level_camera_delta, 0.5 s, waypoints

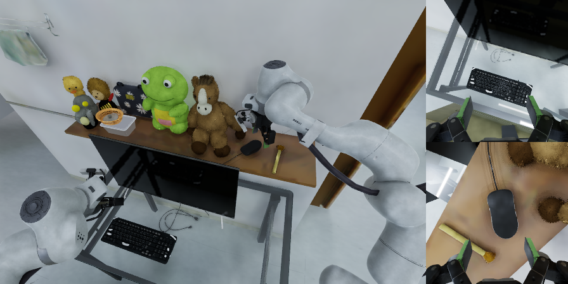R 178 653 650, -1 100 3, -36 -3 93, 87. L -415 721 407, -2 86 51, 100 0 2, 88. Camera 1141, -2 71 70, 100 3 0

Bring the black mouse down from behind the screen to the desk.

R437479480503480486500
